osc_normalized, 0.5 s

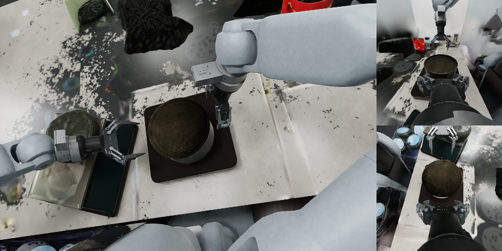R 374 -175 186, -4 34 -94, 99 11 0, 102. L 350 55 187, 8 -86 -50, -100 -10 1, 102. Camera 105 -226 867, 34 18 -92, -16 -96 -24

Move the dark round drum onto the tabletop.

[0.002, 0.024, -0.021, 0.000, 0.000, 0.000, -1.00, 0.002, -0.028, -0.042, 0.000, 0.000, 0.000, -1.00]
